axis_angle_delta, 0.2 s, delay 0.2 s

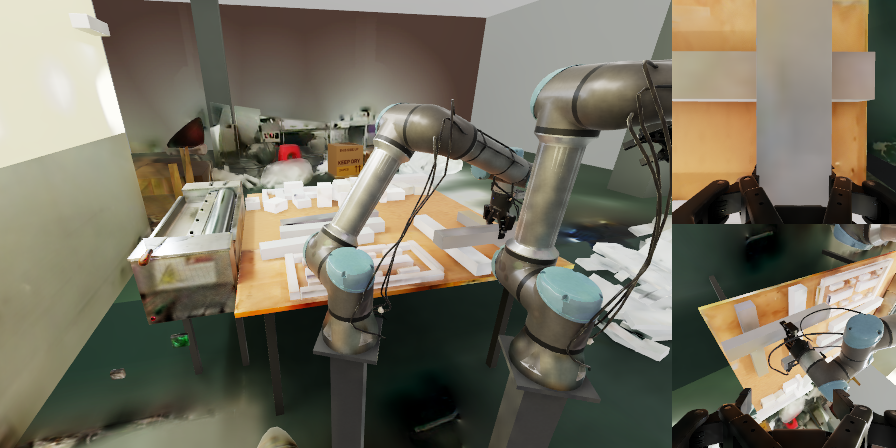R 393 -494 432, 50 61 -61, -35 79 51, 88. L 546 -230 97, 0 0 -100, -90 -43 0, 63. Camera -648 123 597, 90 21 -39, 22 -98 -1

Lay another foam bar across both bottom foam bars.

right gripper: 8.8
left position: 0.3 0.2 0.0; rotation: -0.88 -0.34 0.33 0.1; gripper: 2.3
